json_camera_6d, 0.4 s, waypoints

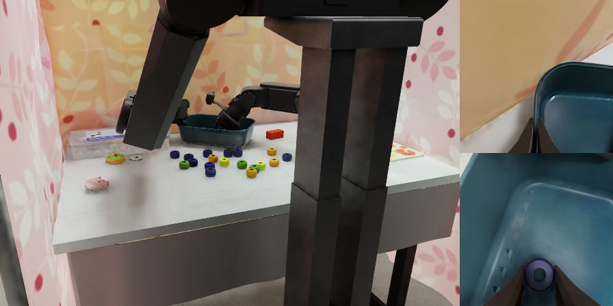R -49 -55 1229, -64 71 30, 5 -36 93, 26. L -154 -110 1272, 32 31 89, 95 -6 -32, 4. Camera 391, 1 -94 -34
{"right": {"position": [-0.049, -0.055, 1.229], "rotation": [-0.769, -0.610, -0.191, 0.050, -0.356, 0.933], "gripper": 0.026}, "left": {"position": [-0.154, -0.110, 1.272], "rotation": [0.048, -0.948, 0.314, 0.946, -0.058, -0.319], "gripper": 0.004}}

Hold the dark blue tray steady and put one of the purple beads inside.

{"right": {"position": [-0.054, -0.043, 1.227], "rotation": [-0.776, -0.604, -0.184, 0.045, -0.343, 0.938], "gripper": 0.012}, "left": {"position": [-0.154, -0.110, 1.272], "rotation": [0.046, -0.951, 0.306, 0.950, -0.053, -0.308], "gripper": 0.000}}
